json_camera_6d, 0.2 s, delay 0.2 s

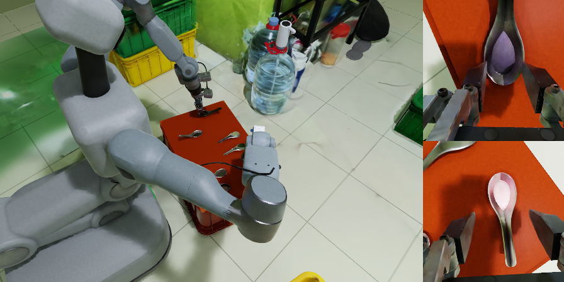R 179 92 1203, 6 27 96, 99 11 -9, 57. L -51 -154 1452, 18 59 79, 12 78 -61, 35. Camera 1318, 0 -61 -79
{"right": {"position": [0.179, 0.092, 1.203], "rotation": [0.127, -0.957, 0.263, 0.990, 0.107, -0.088], "gripper": 0.057}, "left": {"position": [-0.051, -0.154, 1.452], "rotation": [0.976, -0.206, -0.073, 0.119, 0.781, -0.613], "gripper": 0.035}}

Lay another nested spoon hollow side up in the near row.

{"right": {"position": [0.183, 0.097, 1.197], "rotation": [0.088, -0.960, 0.264, 0.995, 0.075, -0.060], "gripper": 0.058}, "left": {"position": [-0.050, -0.165, 1.435], "rotation": [0.976, -0.204, -0.073, 0.117, 0.781, -0.613], "gripper": 0.028}}
